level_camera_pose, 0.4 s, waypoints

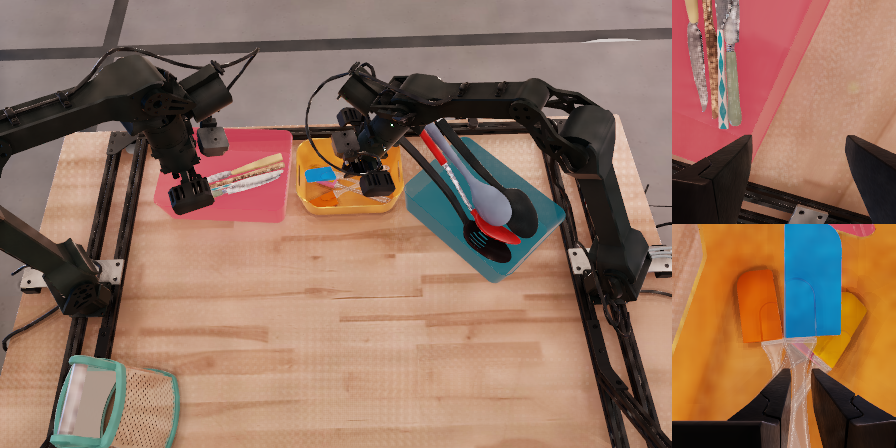R 5 839 532, -47 88 -3, -28 -11 95, 9. L -264 739 445, -2 100 -1, 37 0 -93, 50. Camera 902, -2 90 44, 100 2 0
R501710383453588497472489595009 L434685361498600499537500407050

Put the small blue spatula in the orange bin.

R501713383454588496472489595026 L434685361498600499536500407050
